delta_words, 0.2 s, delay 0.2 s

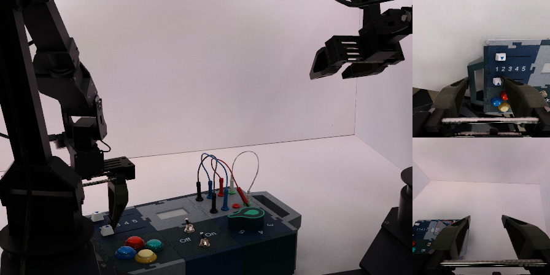R 232 270 1138, -46 58 68, 86 11 49, 69. L -186 470 931, 0 100 1, 89 0 46, 69. Camera 572, 0 33 95, 100 0 0

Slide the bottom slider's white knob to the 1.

R right 0 tipaway 0 L left 1 down 2 near 3 tipaway 0
